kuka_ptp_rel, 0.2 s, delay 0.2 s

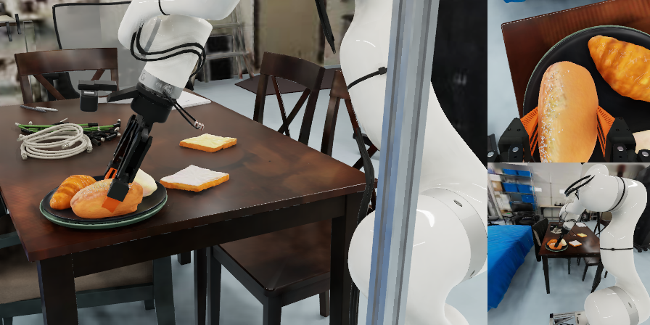R joints 10 -28 -75 38 -41 -95, 630 245 49, 13 44 -89, 97 -22 3, 67. Camera -499 533 508, 84 -44 -32, -46 -89 0

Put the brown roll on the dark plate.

PTP_REL {A1 -0.04, A2 -0.09, A3 -0.13, A4 -0.04, A5 -0.23, A6 -0.37}
GRIP(90.6)
